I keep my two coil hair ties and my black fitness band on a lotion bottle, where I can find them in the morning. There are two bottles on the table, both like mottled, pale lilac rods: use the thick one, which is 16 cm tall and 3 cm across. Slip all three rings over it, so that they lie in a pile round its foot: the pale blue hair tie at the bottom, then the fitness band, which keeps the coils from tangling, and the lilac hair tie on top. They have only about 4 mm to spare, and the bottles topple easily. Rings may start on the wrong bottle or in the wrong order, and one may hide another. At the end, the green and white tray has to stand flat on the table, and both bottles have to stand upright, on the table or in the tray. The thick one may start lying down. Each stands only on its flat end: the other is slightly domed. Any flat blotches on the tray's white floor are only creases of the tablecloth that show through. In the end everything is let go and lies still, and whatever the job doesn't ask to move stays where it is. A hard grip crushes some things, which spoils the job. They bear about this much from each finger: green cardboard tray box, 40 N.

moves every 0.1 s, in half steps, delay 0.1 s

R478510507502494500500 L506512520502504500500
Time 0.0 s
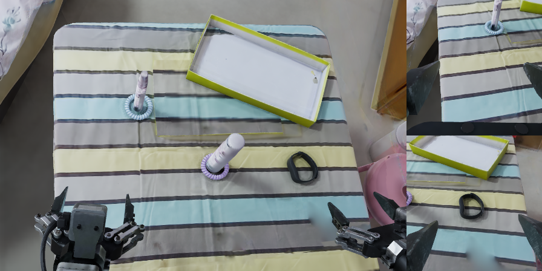C567 R601677296482562577597499523089e667590176 L495673294506558581600502492088e482600148

R456522512503486503500 L511524540502506499500
R431536521505478503500 L518540564504510499500
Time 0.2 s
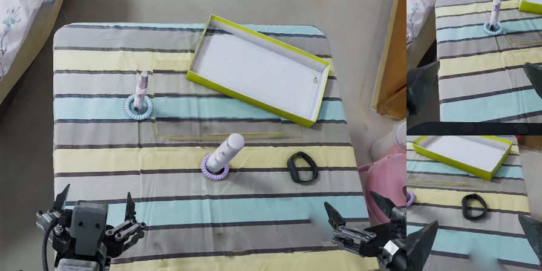C567 R597679297478561576596500528089e666592178 L497676298508557582599502490088e481603151

R420544526505474503500 L525550578504514499500e467564576
R411546530505474505494 L525556586504516499495e465564588
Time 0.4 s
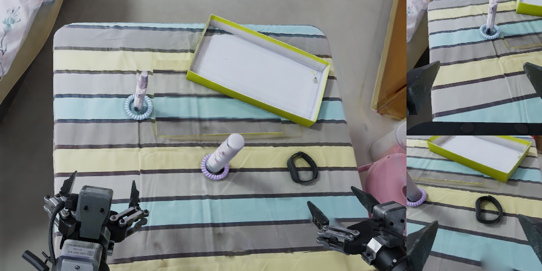C567 R591682299472559575594500535089e666596181 L499679303511556582599501486088e479608156

R410546532507472504494 L525556586504516499495
R408548531507472504494 L523556586504514499494
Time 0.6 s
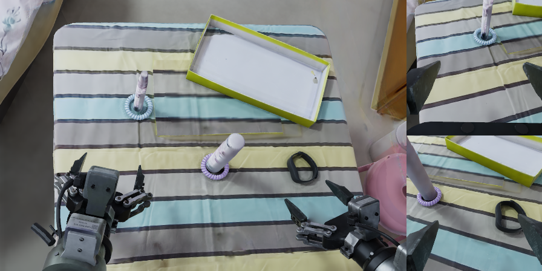C567 R579688302461557573588500547085e663603187 L502686314517554582598501479085e476616167

R410550532507472504500 L523558586504514499500
R410546532507474504500 L521558583504514499500
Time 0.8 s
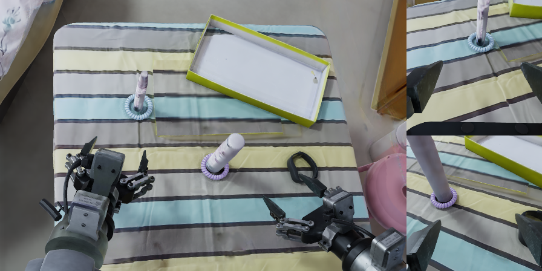C567 R569693305453554570583500556083e660609193 L505691323522552582597501474082e475621176

R413546530505474503500 L524556582504514499500
R428536524505478503500 L517546566502510499500
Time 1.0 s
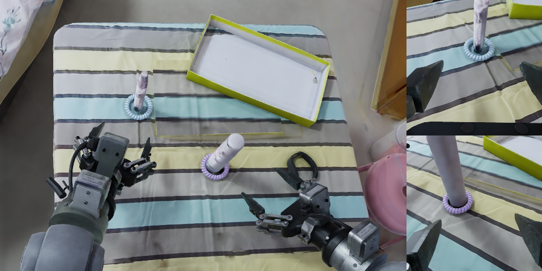C567 R560697307446552566577500564082e657614199 L507696331526551582595501469082e475625185

R449528523505484503500 L513536550500506498500
R472518512502492500500 L507520524
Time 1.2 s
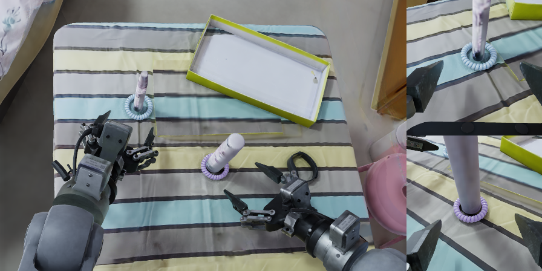C567 R555700309441550563573500568082e655617203 L508700336529550582594500467082e475627191

R491508504 L504508509e490500514
R498502500 Le488498505
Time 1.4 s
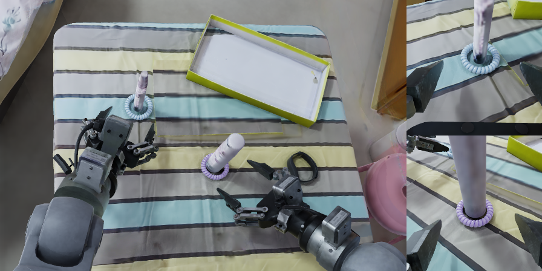C567 R554701310441550563573500569082e654618204 L509701337529550581594500467082e475628193

hold
hold
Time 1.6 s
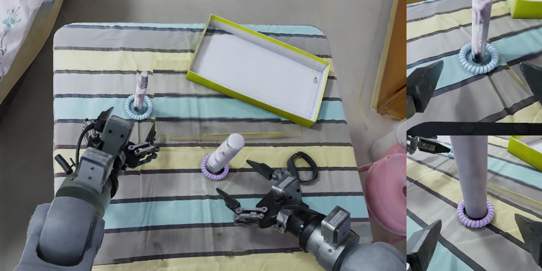C567 R554701310441550563573500569082e654618204 L509701337529550581594500466082e474628193

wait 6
R489512510500500502493 L505512514500500500493
R479526518498500501493 L508526529500500500493
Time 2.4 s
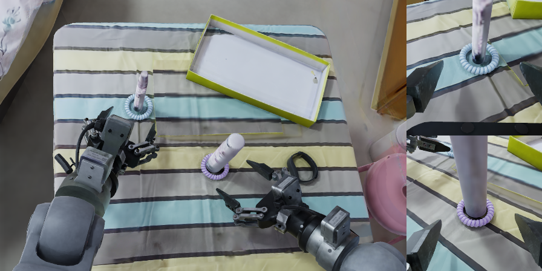C567 R553702311441550563573500569081e652619205 L509702338529550582594500466080e474628195

R474526521498500501494 L511528531500500500494
R476522521 L512526528
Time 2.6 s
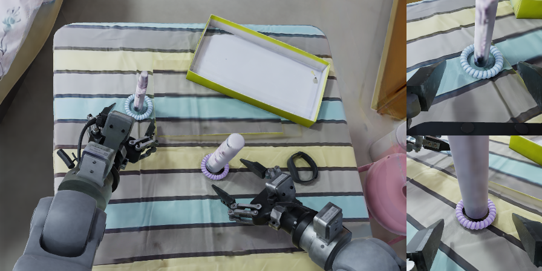C567 R551705313441550563573501568076e650621207 L510704342529550582594500467075e475629198

R479518520 L513522524
R481516520 L513518524e496504534
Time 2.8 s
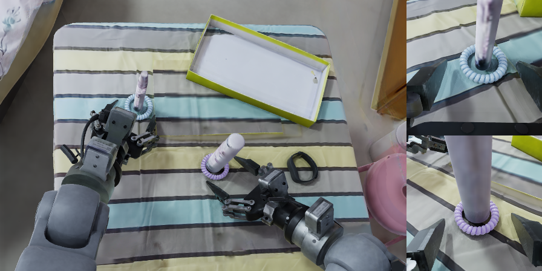C567 R549707315441551563573501568075e647623209 L510706344529550582594500467075e476630202

R487508511502500500470 L509510514500502500470e493500521
R495502503502500500470 L503504505500502500470
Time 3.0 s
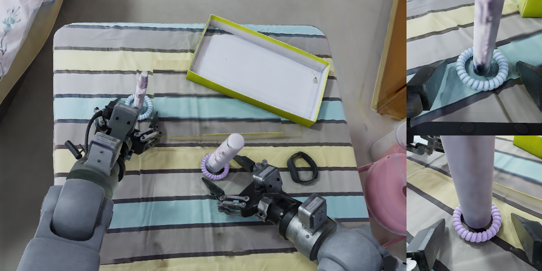C567 R547708316441550563573500569067e646624210 L512707346529550582594500466067e476630204

R499500498500500500479 L500502498500500500479
R500500500500500500492 L500500500500500500492
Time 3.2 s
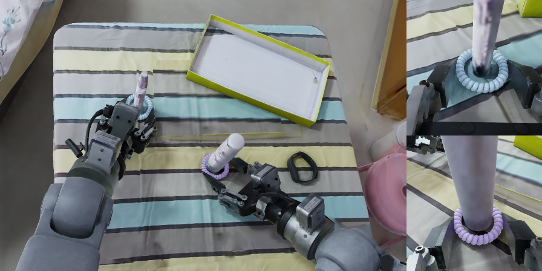C567 R547708316441550563573500568054e645624210 L512708346530550582594500466053e476630204

R500500500500500500492 L500500500500500500492
R500500498500500500492 L500500498500500500492
R500482498 L500484498
R500464498 L500466498
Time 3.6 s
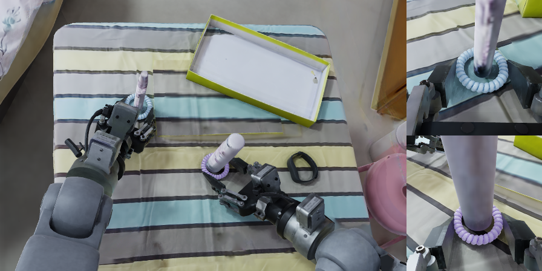C567 R547707316441550563573500569054e646624210 L512707346529550581594500466053e476630204

R502440500 L500448502
R503426503 L498440501
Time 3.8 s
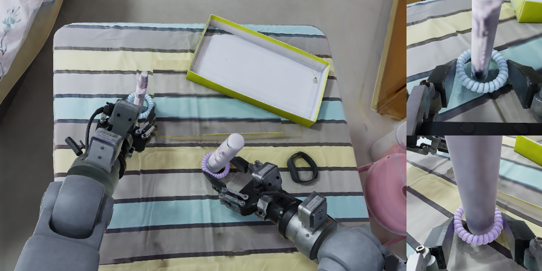C567 R547702316441551563573500569054e648623209 L512702346529550581594500466053e475630202

R501418502 L500432502
R501416502 L500426500e475488484
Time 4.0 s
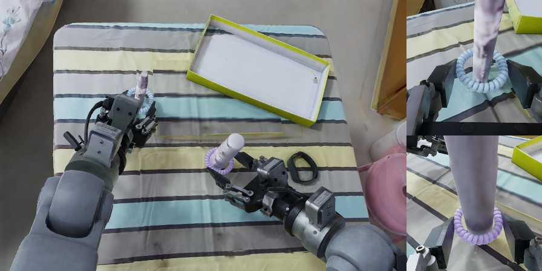C567 R547694316441551563573500569054e650621208 L512696346529550581594500466053e473629201

R502418500 L501420502e475488486
R502416500 L504418501
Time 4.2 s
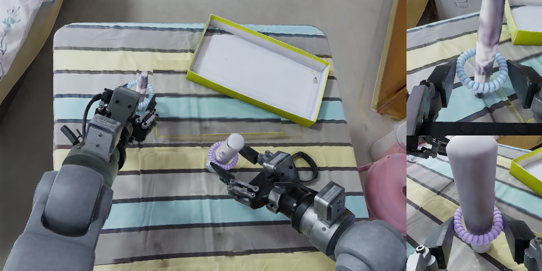C567 R547686316441551563573500569054e653619207 L511689346529550581594500466053e471628199

R502418500 L504416499
R500416502 L500416500
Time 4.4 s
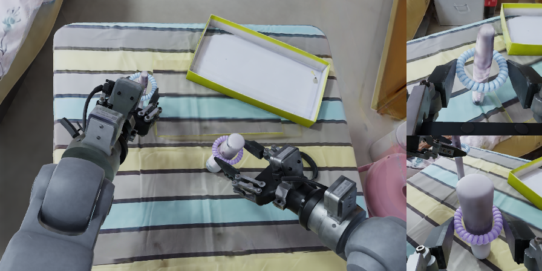C567 R547681316441551563573500569054e654618206 L512683346529550581594500466053e470627198

R500418500 L504418499
R500416500 L509420496
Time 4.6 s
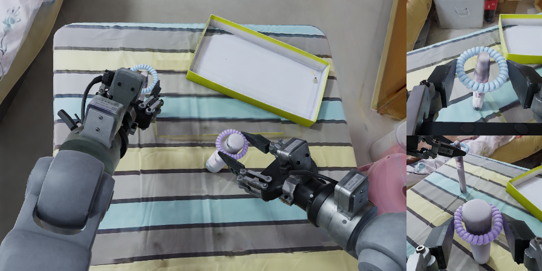C567 R547671316441551563573500568054e656617206 L512673346529550581594500466053e468626197

R518422502 L522430485502504500490
R532428504502502500490 L533436475502508500490
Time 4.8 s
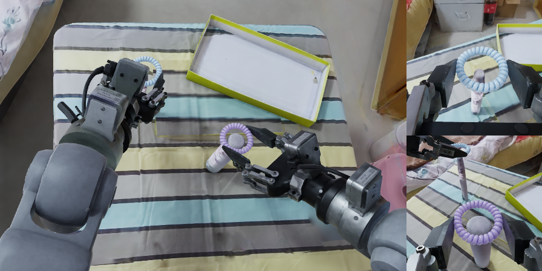C567 R548663316441550563573501568054e658615205 L513666345530550581594500465053e467626196

R569460504500508500490 L548456464500510500490
R596484502500514500490 L560472457500512498490
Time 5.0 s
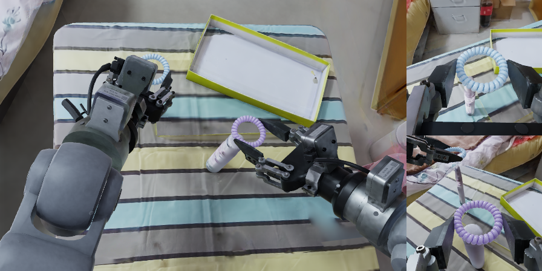C567 R553658317442550564574501567053e662611203 L517661342532550580593500463053e467625195

R617502501500516498490 L565490450500512498490e484488482
R615502499500514498490e557426468 L564500449500512500490e481486483
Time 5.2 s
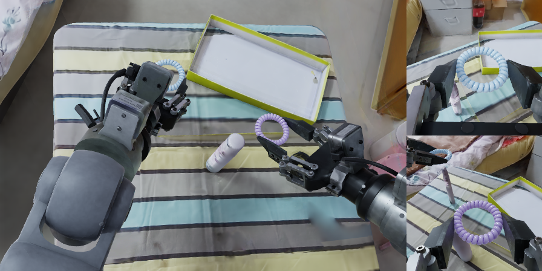C567 R565657317445549568578501562053e667605200 L523660337536549579591500459053e465624193

R615504501499514498490e554426474 L568508446498514500490
R613504500499514498490 L568510448498514500490
